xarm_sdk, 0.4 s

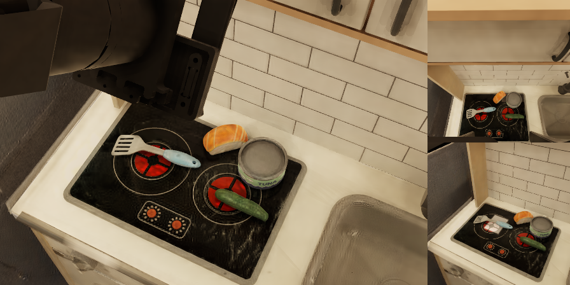R 333 0 321, 75 -1 -66, 0 -100 1, 74. Camera 100 -160 658, 48 23 -85, 44 -90 0
arm.set_servo_cartesian([333.1, 0.5, 320.6, 179.1, -48.7, 0.5])
arm.set_gripper_position(848)

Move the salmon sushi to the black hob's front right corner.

arm.set_servo_cartesian([333.1, 3.3, 278.3, 179.0, -49.1, -6.9])
arm.set_gripper_position(794)
